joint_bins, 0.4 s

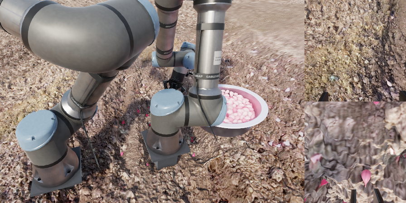R joints -107 -110 -133 -37 106 23, 345 -381 67, -7 31 -95, -67 -72 -19, 25. L joints -45 -53 -111 -86 70 41, 372 265 532, 47 -1 -88, 0 -100 1, 88. Camera -505 9 753, 75 -25 -61, -31 -95 0

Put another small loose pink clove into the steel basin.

129 119 127 139 129 130 70 128 128 128 128 128 128 255
